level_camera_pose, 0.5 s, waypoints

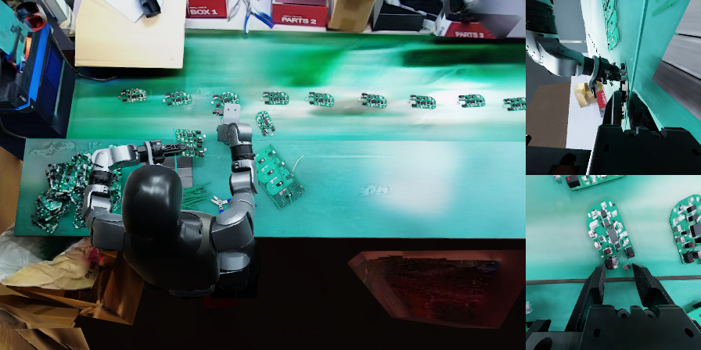R -94 1363 559, 1 94 35, 100 0 -4, 36. L -233 1292 483, 89 37 27, -36 93 -9, 7. Camera 1360, 0 95 30, 100 0 0
R476841390501594535600500496036 L442823371589537527464593491007

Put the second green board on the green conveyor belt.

R476840390502593537600498498051 L442823371589537527464593491000
